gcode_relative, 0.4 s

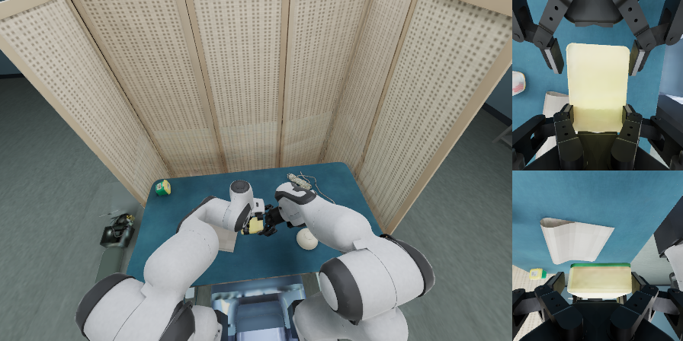R 376 -43 198, 0 79 -62, -100 1 1, 85. L 372 13 209, 0 0 -100, -100 0 0, 57. Camera -50 -19 1123, 64 -4 -77, -10 -100 -3

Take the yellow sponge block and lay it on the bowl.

T1 G91 G1 X-1.6 Y0.1 Z1.0 A0.1 B-0.2 C0.2 S26.8
T2 G91 G1 X0.6 Y-0.4 Z-0.5 A-0.1 B0.1 C0.0 S16.6
